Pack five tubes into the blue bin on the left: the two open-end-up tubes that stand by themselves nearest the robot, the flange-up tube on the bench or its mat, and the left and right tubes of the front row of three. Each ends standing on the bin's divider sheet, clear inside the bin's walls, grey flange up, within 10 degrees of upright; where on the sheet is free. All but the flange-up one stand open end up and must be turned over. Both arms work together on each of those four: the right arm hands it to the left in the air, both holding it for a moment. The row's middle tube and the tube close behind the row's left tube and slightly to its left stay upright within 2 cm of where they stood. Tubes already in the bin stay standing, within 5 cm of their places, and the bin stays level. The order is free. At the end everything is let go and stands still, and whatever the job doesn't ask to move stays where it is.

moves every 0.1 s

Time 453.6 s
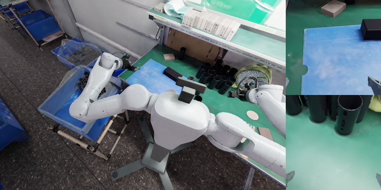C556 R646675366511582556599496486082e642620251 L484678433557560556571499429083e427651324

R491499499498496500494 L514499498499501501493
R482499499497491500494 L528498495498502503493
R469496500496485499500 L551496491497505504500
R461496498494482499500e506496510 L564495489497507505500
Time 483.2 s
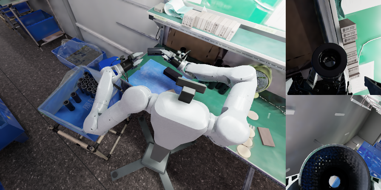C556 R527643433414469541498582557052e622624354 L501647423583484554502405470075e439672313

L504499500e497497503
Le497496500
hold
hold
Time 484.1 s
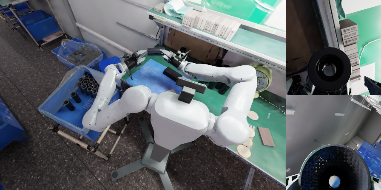C556 R527643433414469541498582558052e622624354 L507645427582484554501405469075e437671318

L525494513e489489525
L522496510
L516497508
L512498506
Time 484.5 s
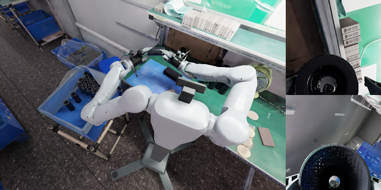C556 R527643433414469541498582558052e622624354 L516644432583484554501405469075e434668326

L506499504500501500460
L502499502500501500460
L500499501500500500472
L500500500500500500483
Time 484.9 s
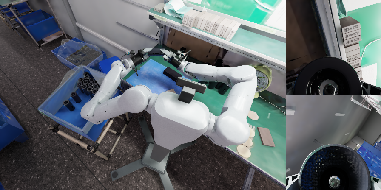C556 R527643433414469541498582558052e622624354 L517643433583484553501405469052e433667328

L500500500500500500483
L500500500500500500483
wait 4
R500500500500500500526
R500500500500500500526
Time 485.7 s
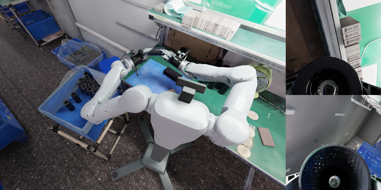C556 R527643433414469541498582558065e622624354 L517643433583484553501405469052e433667328

R500500500500500500519
hold
hold
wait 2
R509503496 L486500499
